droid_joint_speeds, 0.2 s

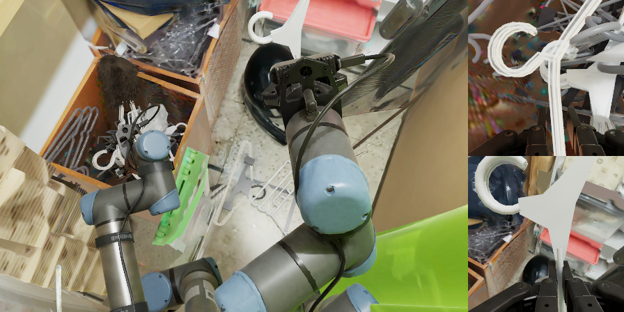R joints -34 -90 -25 -102 60 5, 452 -4 881, 80 30 -52, 46 -86 21, 7. L joints -53 -63 -116 -77 112 -18, 304 386 329, -5 42 -90, 83 -48 -28, 22. Camera 87 -28 1445, 31 12 -94, 36 -93 0

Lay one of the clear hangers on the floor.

[0.00, 0.00, 0.00, 0.00, 0.00, 0.00, 1.00, 0.06, 0.00, -0.12, 0.15, -0.01, 0.06, 0.82]
